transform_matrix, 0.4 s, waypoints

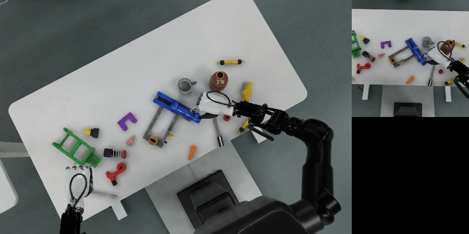R 436 -95 61, -19 83 -53, 85 41 34, 30, tips -67 132 180, -67 177 195, -65 125 143, -84 131 131, -103 137 120. L 417 346 255, 3 -37 -93, 92 -35 17, 0, tips 39 123 193, 42 158 206, 45 124 155, 66 127 146, 87 134 139. Camera 343 54 1395, 9 -5 -99, -48 -88 0
right matrix: -0.494 0.849 -0.187 0.436 0.386 0.407 0.828 -0.095 0.779 0.337 -0.529 0.061; gripper: 0.030; thumb: -0.067 0.132 0.180; index: -0.067 0.177 0.195; middle: -0.065 0.125 0.143; ring: -0.084 0.131 0.131; little: -0.103 0.137 0.120
left matrix: 0.391 0.920 0.032 0.417 0.859 -0.352 -0.373 0.346 -0.332 0.173 -0.927 0.255; gripper: 0.000; thumb: 0.039 0.123 0.193; index: 0.042 0.158 0.206; middle: 0.045 0.124 0.155; ring: 0.066 0.127 0.146; little: 0.087 0.134 0.139

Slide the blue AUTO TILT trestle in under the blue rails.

right matrix: -0.497 0.848 -0.187 0.441 0.382 0.406 0.830 -0.091 0.779 0.341 -0.526 0.063; gripper: 0.036; thumb: -0.067 0.133 0.179; index: -0.067 0.176 0.195
left matrix: 0.390 0.920 0.032 0.417 0.859 -0.351 -0.374 0.346 -0.333 0.173 -0.927 0.255
